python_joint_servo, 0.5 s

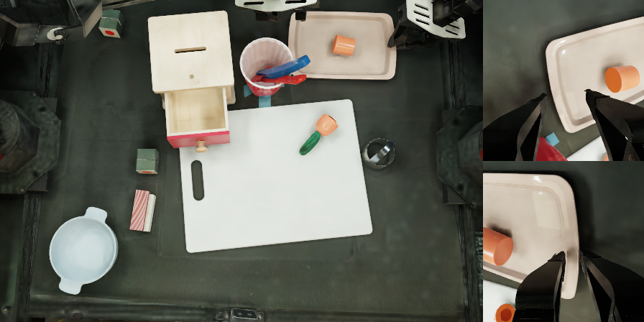R joints -74 2 51 44 37 -18, 237 -300 20, -1 44 -90, -1 -90 -44, 14. L joints 27 36 -20 -4 48 -54, 258 -76 76, 14 -38 -91, -16 -92 36, 37. Camera -195 8 864, 20 0 -98, 3 -100 0
right.servo_j([-1.285, 0.039, 0.888, 0.765, 0.644, -0.319])
right.gripper.move(0.014)
left.servo_j([0.463, 0.635, -0.349, -0.070, 0.843, -0.947])
left.gripper.move(0.037)

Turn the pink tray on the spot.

right.servo_j([-1.325, -0.036, 0.989, 0.816, 0.582, -0.269])
right.gripper.move(0.000)
left.gripper.move(0.036)
